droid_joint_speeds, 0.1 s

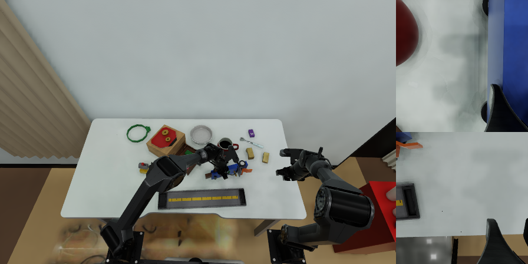R joints -16 85 -39 1 40 -16, 245 -359 201, 13 0 -99, -4 -100 0, 29. L joints -45 142 -103 -12 39 36, 336 -99 85, 6 -30 -95, -96 -29 3, 23. Camera -110 18 1065, 57 1 -82, 0 -100 -1

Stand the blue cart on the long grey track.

[0.00, 0.00, 0.00, 0.00, 0.00, 0.00, 0.70, 0.00, -0.03, 0.07, -0.01, -0.07, 0.01, 1.00]
